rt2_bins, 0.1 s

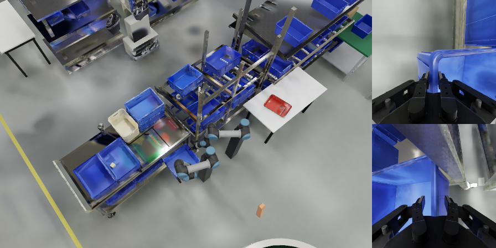R 327 312 203, 41 41 -81, -5 -88 -47, 43. L 126 687 201, 48 -1 -88, 88 -5 48, 17. Camera -705 1328 3835, 34 -30 -89, -65 -76 1

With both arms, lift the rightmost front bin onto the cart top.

0 128 129 127 128 128 128 127 128 128 128 128 128 128 254
